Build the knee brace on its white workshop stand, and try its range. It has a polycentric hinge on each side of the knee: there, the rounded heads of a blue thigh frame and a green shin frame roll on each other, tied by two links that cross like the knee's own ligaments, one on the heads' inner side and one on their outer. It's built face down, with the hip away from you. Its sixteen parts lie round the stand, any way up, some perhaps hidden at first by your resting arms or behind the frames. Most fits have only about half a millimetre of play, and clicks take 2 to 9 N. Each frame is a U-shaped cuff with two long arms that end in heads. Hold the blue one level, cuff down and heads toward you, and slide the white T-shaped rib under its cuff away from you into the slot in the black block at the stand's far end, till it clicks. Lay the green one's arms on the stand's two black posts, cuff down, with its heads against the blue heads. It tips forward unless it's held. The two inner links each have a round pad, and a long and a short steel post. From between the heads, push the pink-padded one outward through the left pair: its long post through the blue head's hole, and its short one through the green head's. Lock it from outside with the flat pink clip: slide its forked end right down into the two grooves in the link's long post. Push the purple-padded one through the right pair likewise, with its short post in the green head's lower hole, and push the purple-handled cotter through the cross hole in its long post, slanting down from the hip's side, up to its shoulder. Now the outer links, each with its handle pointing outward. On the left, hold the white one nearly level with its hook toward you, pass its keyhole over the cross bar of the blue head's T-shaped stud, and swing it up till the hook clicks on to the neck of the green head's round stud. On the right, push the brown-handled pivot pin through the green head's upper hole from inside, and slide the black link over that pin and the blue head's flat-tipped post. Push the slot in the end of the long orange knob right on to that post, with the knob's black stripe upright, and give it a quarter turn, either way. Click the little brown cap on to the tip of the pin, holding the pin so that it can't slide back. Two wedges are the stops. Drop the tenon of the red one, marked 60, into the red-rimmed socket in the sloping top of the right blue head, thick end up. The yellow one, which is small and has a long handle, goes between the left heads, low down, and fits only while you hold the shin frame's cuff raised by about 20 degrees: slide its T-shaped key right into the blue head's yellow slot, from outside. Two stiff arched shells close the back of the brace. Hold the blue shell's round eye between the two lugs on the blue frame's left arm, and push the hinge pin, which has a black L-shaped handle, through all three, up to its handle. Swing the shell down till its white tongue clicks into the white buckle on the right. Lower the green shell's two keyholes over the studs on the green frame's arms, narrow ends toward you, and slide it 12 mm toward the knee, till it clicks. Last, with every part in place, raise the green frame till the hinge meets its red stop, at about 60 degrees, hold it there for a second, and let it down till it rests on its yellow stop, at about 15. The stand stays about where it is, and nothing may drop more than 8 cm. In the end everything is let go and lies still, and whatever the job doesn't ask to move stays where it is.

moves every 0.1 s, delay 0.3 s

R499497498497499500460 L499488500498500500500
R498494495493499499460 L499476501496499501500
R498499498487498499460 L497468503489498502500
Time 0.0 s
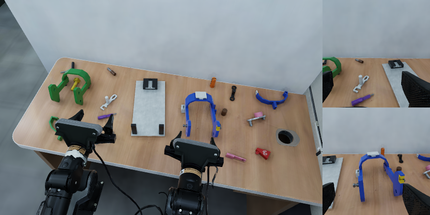C556 R526668335522531593597500477091 L450660351519518597598499481091

R498505502482498499469 L496468505482497502500
R498511506479497499481 L497481504485498501500
R498513508479496500493 L499493502491499500500
R498514510479496500500 L500502501496499500500
R497514511480495501500 L500502501
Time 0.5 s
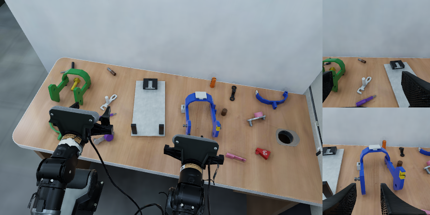C556 R525668335519544588598497480030 L448650352516529594599500483091

R498515512480494502500
R499516512480494502500
R498517514480492504500
R497518514481492506500
R498512510487495504500
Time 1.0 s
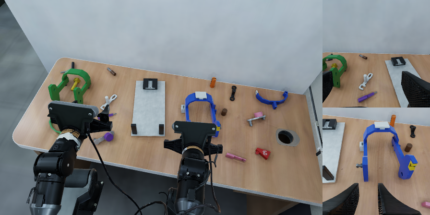C556 R524674338512568573599494488026 L448649352515534593599500484091

R499511509493497503500
R500511508497499501500
R500511509
R501510510
R500510508500500500500
